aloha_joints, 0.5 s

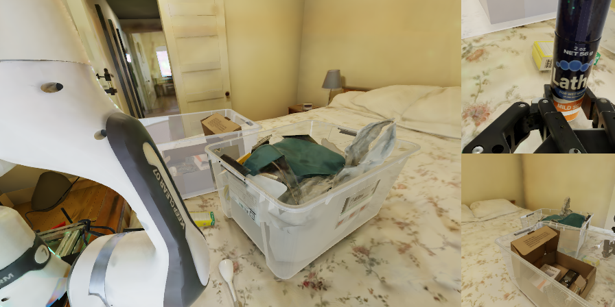R joints -21 27 -11 -149 77 111 8, 345 12 -22, 29 84 -45, 93 -35 -7, 34. Camera 394 -385 431, 24 86 -45, 95 -31 -8
[-0.368, 0.476, -0.190, -2.603, 1.342, 1.941, 0.143, 0.39]

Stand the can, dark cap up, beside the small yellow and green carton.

[-0.374, 0.567, -0.171, -2.550, 1.362, 1.920, 0.116, 0.00]
